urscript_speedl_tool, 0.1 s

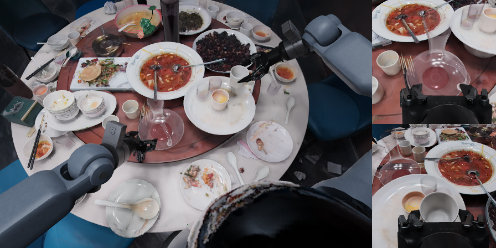R 213 625 582, -70 71 7, 10 0 100, 73. L -141 678 334, 25 75 61, 93 0 -37, 76. Camera 886, 0 87 49, 100 0 0

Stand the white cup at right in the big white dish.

speedl(in_tool([0.023, -0.004, 0.015, 0.00, 0.00, 0.00]), a=5) # right
rq_move(117) # right
speedl(in_tool([-0.108, -0.248, -0.018, 0.00, 0.00, 0.00]), a=5) # left
rq_move(70) # left
